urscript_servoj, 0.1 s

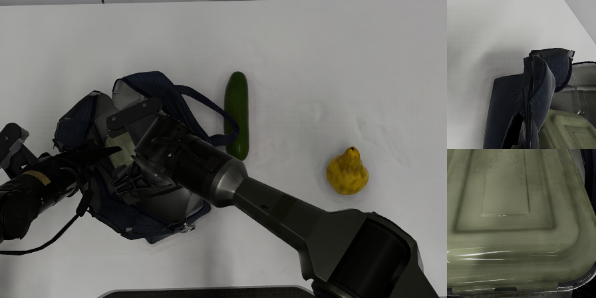R joints 56 121 -103 -6 63 28, 296 74 134, 21 14 -97, 48 -88 -3, 84. L joints -16 77 -34 -18 10 -38, 316 188 136, 60 -26 -76, 42 -71 57, 11. Camera 11 -22 940, 37 0 -93, -1 -100 0
servoj([0.9755, 2.1143, -1.7978, -0.1064, 1.1006, 0.4946]) # right
rq_move(39) # right
servoj([-0.2741, 1.3358, -0.5997, -0.3204, 0.1713, -0.6643]) # left
rq_move(228) # left

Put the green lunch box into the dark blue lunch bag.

servoj([0.9702, 2.1360, -1.7962, -0.1290, 1.1249, 0.5004]) # right
rq_move(143) # right
rq_move(255) # left
